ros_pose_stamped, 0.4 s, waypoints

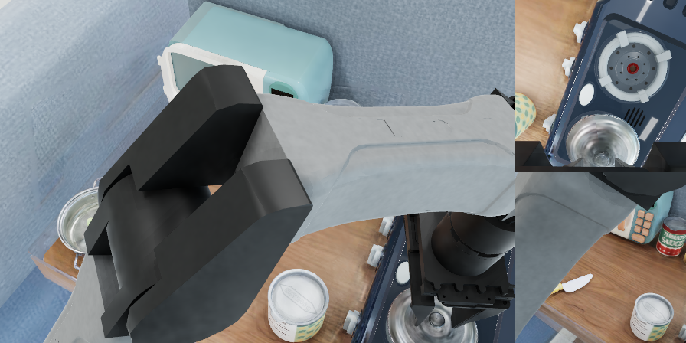R 290 -282 84, 11 7 -99, 43 -90 -2, 36. Camera 18 -218 623, 52 28 -81, 47 -88 0
pose: {position: {x: 0.2895, y: -0.2818, z: 0.0841}, orientation: {x: -0.974, y: -0.217, z: -0.060, w: 0.025}}
gripper: {position: 0.0358}

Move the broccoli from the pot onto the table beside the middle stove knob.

pose: {position: {x: 0.2849, y: -0.2511, z: 0.1448}, orientation: {x: -0.986, y: -0.154, z: -0.069, w: 0.016}}
gripper: {position: 0.0357}
